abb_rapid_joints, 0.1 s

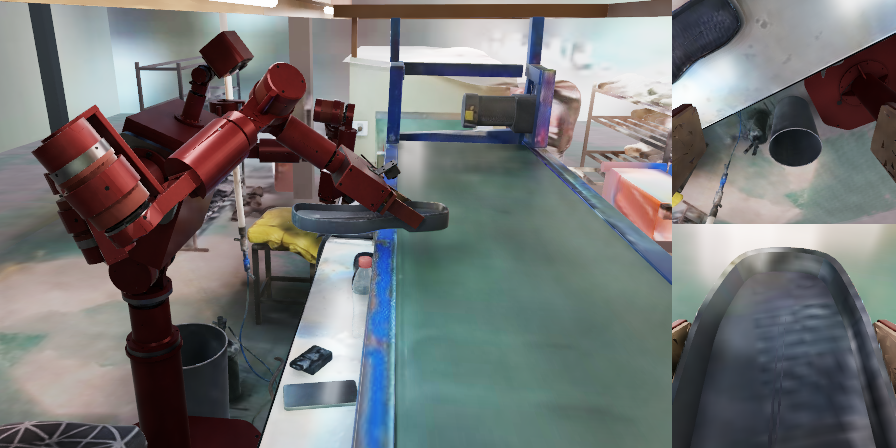R joints 41 38 16 -109 70 76 48, 525 -340 475, 80 16 -58, 20 -98 0, 74. L joints -21 80 -22 -95 -98 116 -60, 348 223 266, -14 7 -99, -47 -88 0, 74. Camera 497 -1214 768, -10 93 -34, 99 10 0
T_ROB_R: MoveAbsJ [40.7,37.7,15.7,-109.3,70.5,76.3,47.5], vmax, fine, tool0;
T_ROB_R: g_MoveTo 73.8;
T_ROB_L: MoveAbsJ [-21.2,79.8,-21.6,-94.9,-98.2,115.8,-59.8], vmax, fine, tool0;
T_ROB_L: g_MoveTo 73.6;

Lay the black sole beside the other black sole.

T_ROB_R: MoveAbsJ [41.2,42.5,16.5,-112.3,71.6,76.5,50.2], vmax, fine, tool0;
T_ROB_R: g_MoveTo 32.4;
T_ROB_L: MoveAbsJ [-24.3,81.2,-22.8,-92.1,-101.2,116.1,-68.9], vmax, fine, tool0;
T_ROB_L: g_MoveTo 74.0;
